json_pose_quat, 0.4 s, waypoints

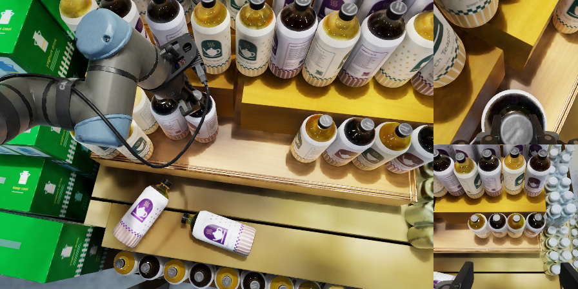R 380 -365 703, 48 1 -88, 0 -100 -2, 88. L 582 89 326, 18 -32 -93, -87 -50 0, 31. Camera 271 -47 953, 31 11 -95, 15 -99 -6
{"right": {"position": [0.380, -0.365, 0.703], "rotation": [0.007, -0.969, 0.004, -0.248], "gripper": 0.088}, "left": {"position": [0.582, 0.089, 0.326], "rotation": [0.095, 0.850, -0.491, 0.163], "gripper": 0.031}}

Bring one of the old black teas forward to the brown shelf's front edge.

{"left": {"position": [0.546, 0.090, 0.323], "gripper": 0.000}}
